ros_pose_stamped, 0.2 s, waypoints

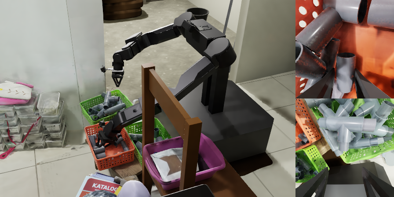R 456 -182 220, 11 24 -96, -33 -91 -26, 59. L 649 118 23, 53 -9 -84, -83 -26 -50, 34. Camera 859 1489 1279, -28 -78 -56, -94 34 0
right_pose: {position: {x: 0.4562, y: -0.1817, z: 0.2203}, orientation: {x: -0.976, y: 0.172, z: -0.034, w: 0.128}}
right_gripper: {position: 0.0588}
left_pose: {position: {x: 0.6487, y: 0.1180, z: 0.0228}, orientation: {x: -0.753, y: 0.594, z: -0.249, w: 0.134}}
left_gripper: {position: 0.0342}

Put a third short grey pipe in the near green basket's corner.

right_pose: {position: {x: 0.4561, y: -0.1814, z: 0.2205}, orientation: {x: -0.976, y: 0.172, z: -0.034, w: 0.129}}
right_gripper: {position: 0.0602}
left_pose: {position: {x: 0.6505, y: 0.1240, z: 0.0235}, orientation: {x: -0.755, y: 0.592, z: -0.244, w: 0.139}}
left_gripper: {position: 0.0354}
